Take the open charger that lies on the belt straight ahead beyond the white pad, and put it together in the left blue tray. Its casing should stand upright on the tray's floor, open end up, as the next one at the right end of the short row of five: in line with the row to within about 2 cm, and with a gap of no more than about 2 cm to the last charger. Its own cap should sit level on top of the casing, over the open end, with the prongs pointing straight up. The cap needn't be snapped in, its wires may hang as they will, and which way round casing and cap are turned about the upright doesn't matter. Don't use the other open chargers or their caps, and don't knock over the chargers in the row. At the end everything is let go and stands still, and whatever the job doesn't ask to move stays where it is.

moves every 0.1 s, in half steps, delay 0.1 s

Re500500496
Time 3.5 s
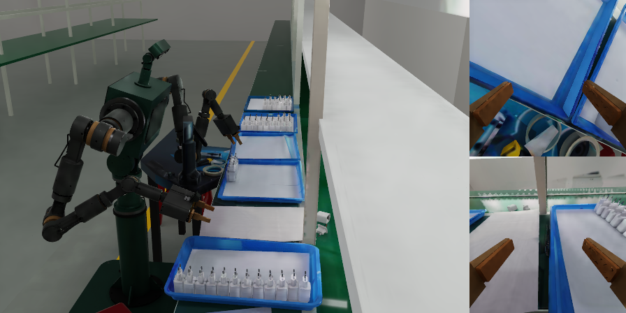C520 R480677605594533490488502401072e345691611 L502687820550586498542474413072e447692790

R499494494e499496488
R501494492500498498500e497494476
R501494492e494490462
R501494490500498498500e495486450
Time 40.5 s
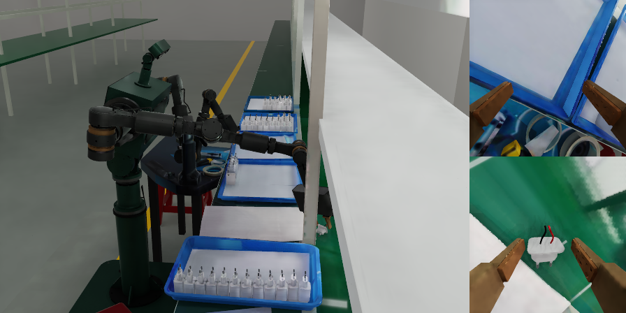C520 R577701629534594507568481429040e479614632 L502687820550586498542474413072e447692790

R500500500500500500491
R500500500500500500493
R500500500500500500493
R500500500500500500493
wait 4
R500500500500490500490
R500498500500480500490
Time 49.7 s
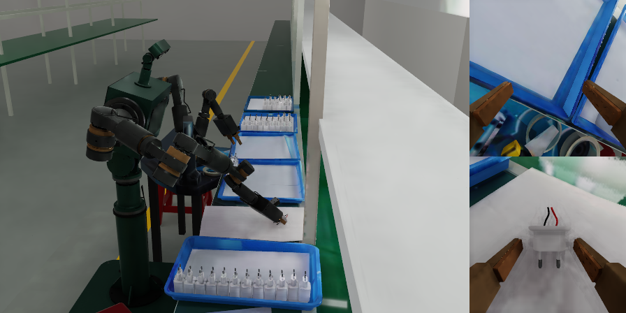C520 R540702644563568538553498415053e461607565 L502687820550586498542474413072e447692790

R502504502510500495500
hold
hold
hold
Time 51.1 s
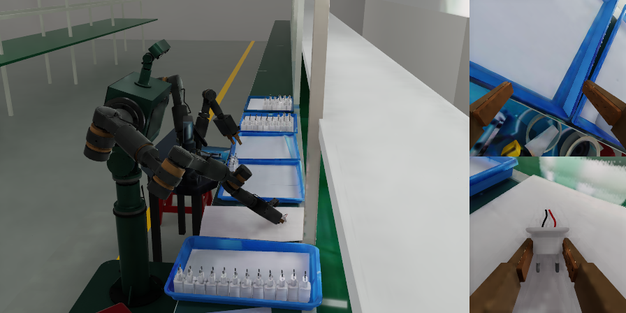C520 R540702644565564542554501416027e458613561 L502687820550586498542474413072e447692790

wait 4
R500492500
R500484500500502502490
R498480502507508513490
R499474506512514521490
R498472504513518523490
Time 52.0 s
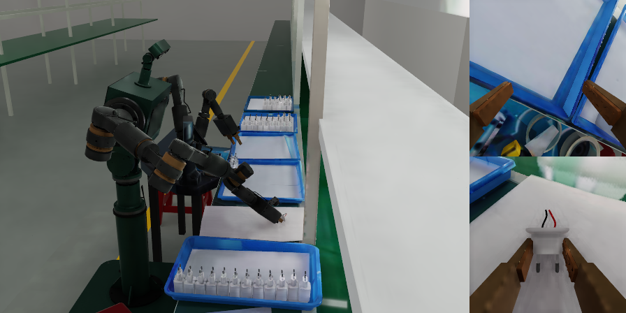C520 R539699644561568541547510412027e459605565 L502687820550586498542474413072e447692790

R499470506515518525490
R499472506515518525490
R501470506513516523490
R496474504511518525490
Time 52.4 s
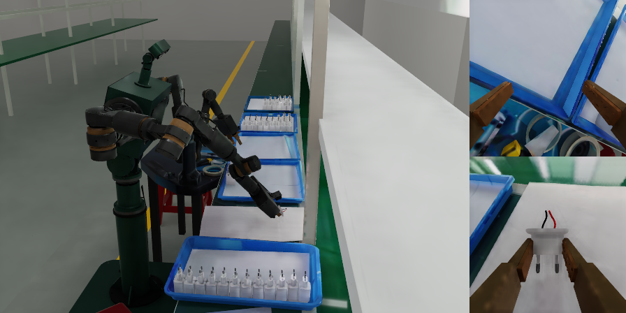C520 R538694647553573543529532410027e463584582 L502687820550586498542474413072e447692790

R496472498507516525490
R500474502508512519490
R500480504508510515490
R500490504503506508490
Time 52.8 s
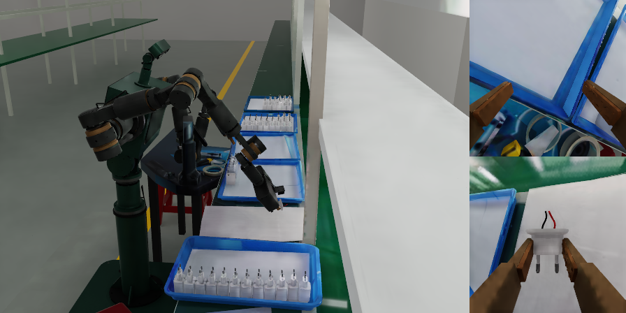C520 R538688647546578543513542410027e465567606 L502687820550586498542474413072e447692790

hold
hold
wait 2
R498500502e500502496
R497500508504500500490e502504496
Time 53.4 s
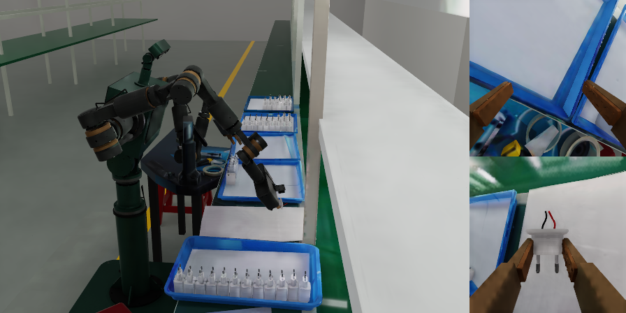C520 R538687647546578542513541410027e465566609 L502687820550586498542474413072e447692790

R496502521508502501490e504506498
R495506527508504503490e506508495
R492506535510506503490e506510495
R491506543512506503490e508512495
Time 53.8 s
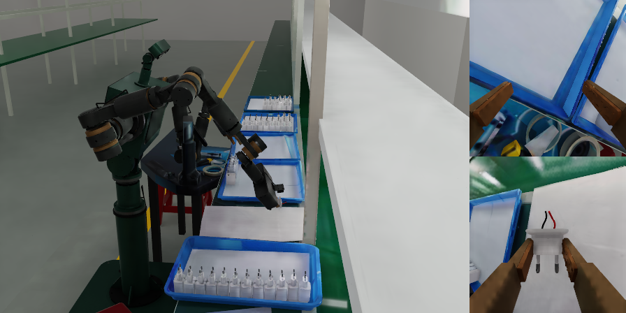C520 R537688653546576546510547412027e466567609 L502687820550586498542474413072e447692790

R489506549515506504490e510516495
R488506554517510504490e510516495
R486506558519512506490e509518493
R486504560521512508490e511522493
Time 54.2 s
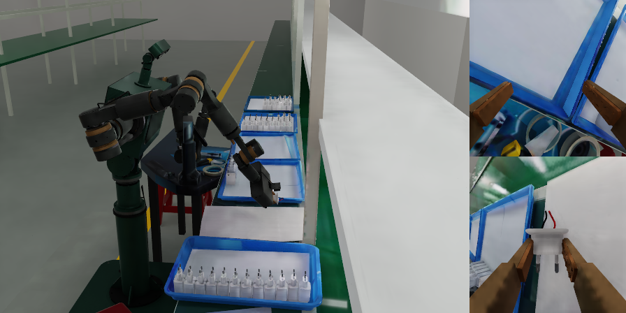C520 R535689665547571552502559419027e468571608 L502687820550586498542474413072e447692790

R486502560519512508490e511522493
R485502562519516510490e511524491
R483502562521516512490e513526491
R482500560522518516490e513528491
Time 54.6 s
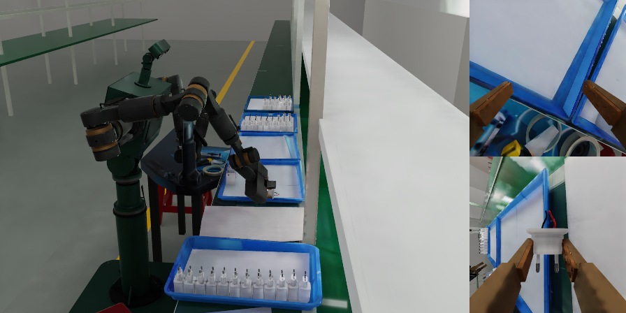C520 R532690678549566557488570430027e471576606 L502687820550586498542474413072e447692790

R482500558520518516490e513530491
R482500558522518516490e513532491
R480500555520520520490e511534489
R478500553519520522490e511534489
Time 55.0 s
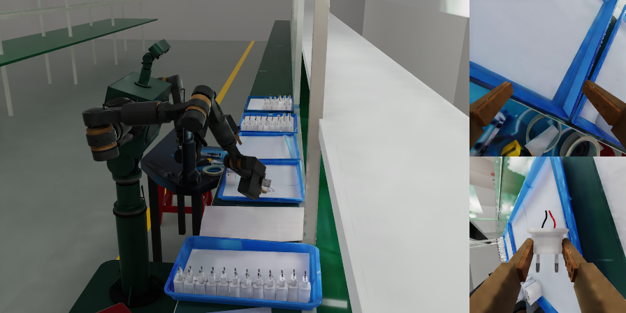C520 R529690691550563560469577445027e473583604 L502687820550586498542474413072e447692790

R477498551521518522490e511534489
R477500547519518526490e509536489
R477500543517518528490e509536489
R472500541517518528490e509536489
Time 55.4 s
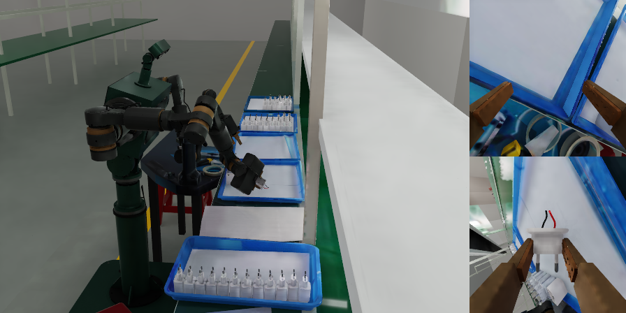C520 R524689701547563562447576463027e476591602 L502687820550586498542474413072e447692790

R470500539517516530490e507538489
R468500538517516530490e507538487
R468498538517514530490e505538489
R466498536518512532490e505538487
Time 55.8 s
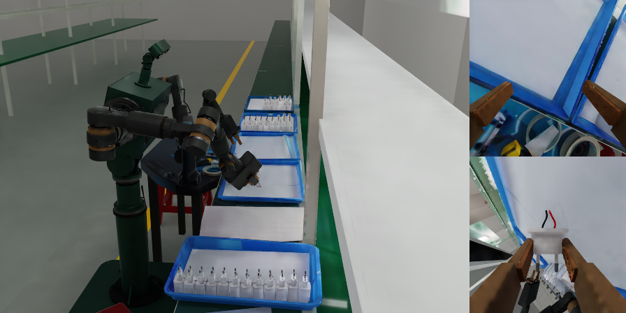C520 R517690709540565565427565480027e477599600 L502687820550586498542474413072e447692790

R465496532515510531490e503538488
R463494532516510532490e503536490
R463492532518510532490e501534490
R463488530517506530490e501534490
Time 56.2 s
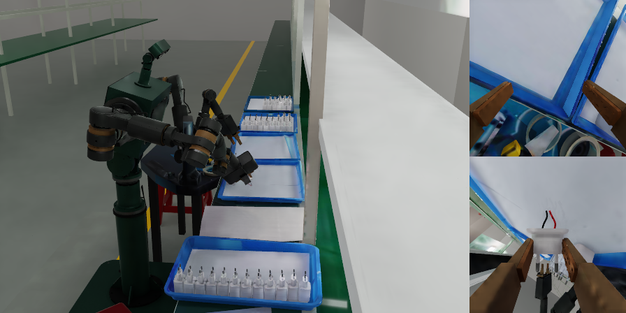C520 R510689716530565570412547493027e478606597 L502687820550586498542474413072e447692790

R465486526515506529490e499534488
R467486526515506529490e499532490
R467484526515504527490e499530492
R470482523515504525490e497528492
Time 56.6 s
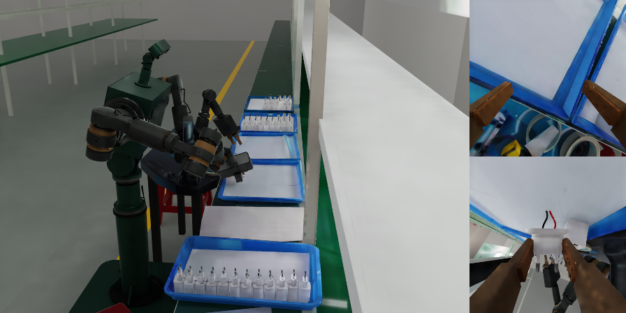C520 R502687722519562576404527501027e478613595 L502687820550586498542474413072e447692790

R472482521515504525490e497526492
R476480519512504521490e497524492
R480480516512502517490e497522492
R481482514512502515490e497520492
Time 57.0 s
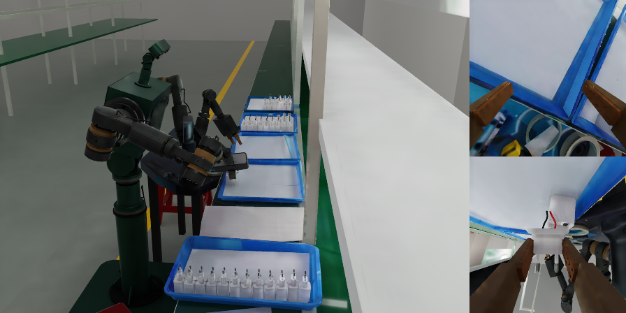C520 R497683726511557581401510506027e477618594 L502687820550586498542474413072e447692790

R483484512509502513490e497516494
R485486510509502511490e497514494
R491488507507502509490e497512494
R494490505505500508490e498508496
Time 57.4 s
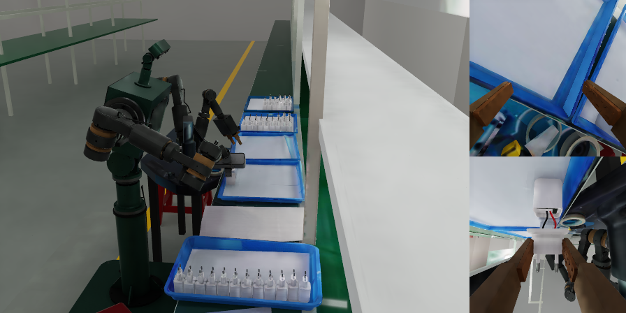C520 R493681728507553584400501508027e477621593 L502687820550586498542474413072e447692790

R496490504e500504498
R498494502e500500498
hold
hold
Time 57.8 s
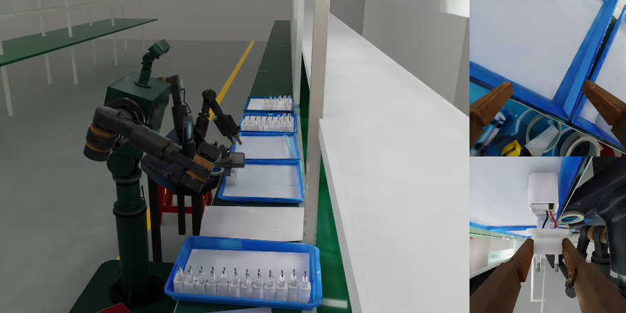C520 R493680728506552585400499508027e477622593 L502687820550586498542474413072e447692790

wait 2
R503504506
R505510510
R503506506
R501504508500500498490
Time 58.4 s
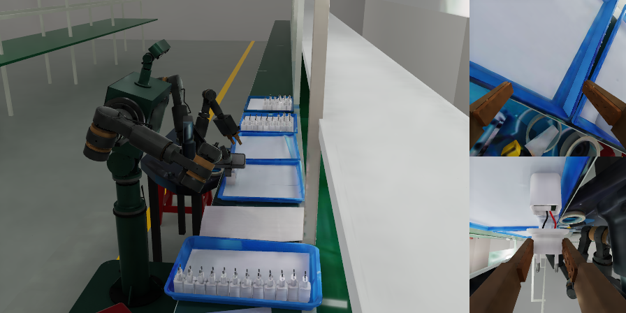C520 R494681729506552585400499508027e477623594 L502687820550586498542474413072e447692790

R503508510
R503508510502498498490e506492513
R503508508e505488511
R503508506
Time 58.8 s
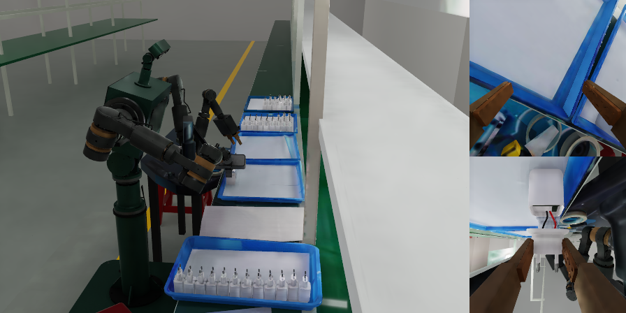C520 R494683731507552585400500508027e477624596 L502687820550586498542474413072e447692790

R503506506
R502506504
R502508502
R500506504
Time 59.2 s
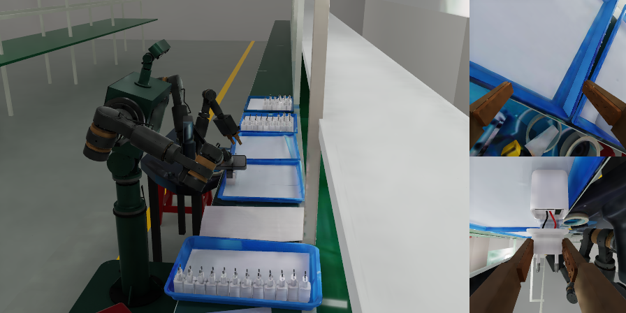C520 R495684732507552585400500508027e478625597 L502687820550586498542474413072e447692790

R500504504
R500504502
R500504502500500498490
R500506502
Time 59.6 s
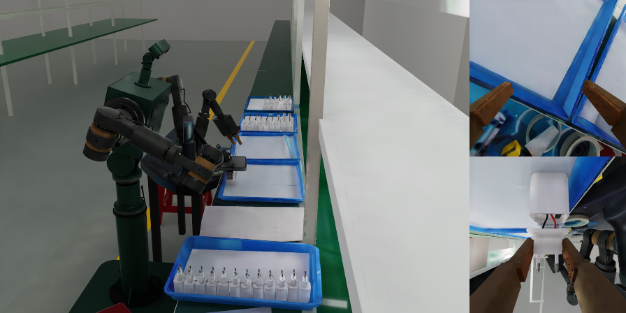C520 R495686732507552585400500508027e478625597 L502687820550586498542474413072e447692790

R500502502e503490506
R500502502e503488506
R502506500
R502506500
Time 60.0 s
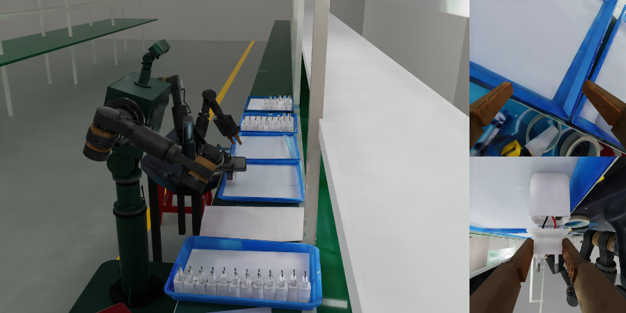C520 R495687733507552585400501508027e478626598 L502687820550586498542474413072e447692790

R500506500
R500504500
R500504500
hold
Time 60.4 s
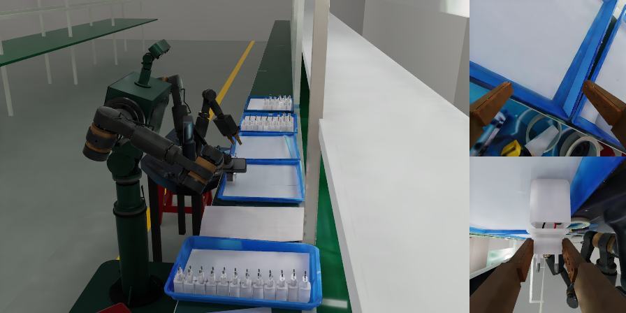C520 R495688733507552585400501508027e478626598 L502687820550586498542474413072e447692790

hold
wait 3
R498504502
R498506502
R498504502
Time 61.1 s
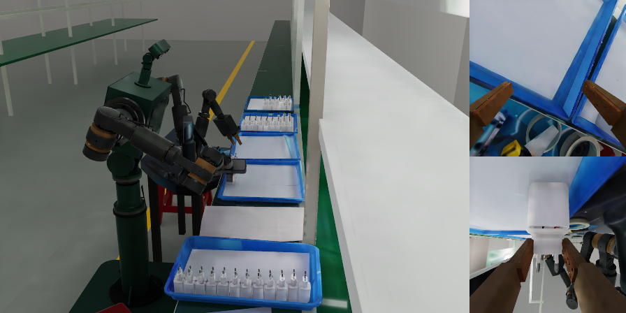C520 R495689733507552585400501508027e478627598 L502687820550586498542474413072e447692790

hold
hold
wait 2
R500500500500500500521
R500500500500500500521
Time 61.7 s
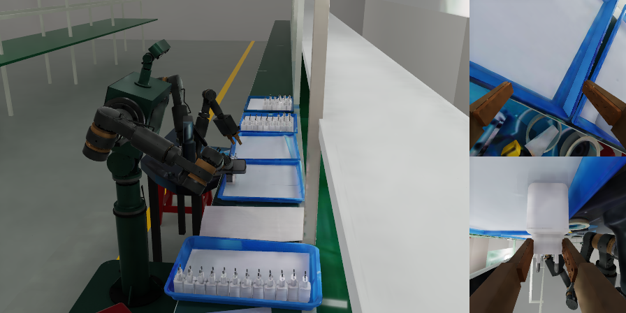C520 R495689733507552585400501508033e478628598 L502687820550586498542474413072e447692790

R500500500500500500514
hold
hold
hold
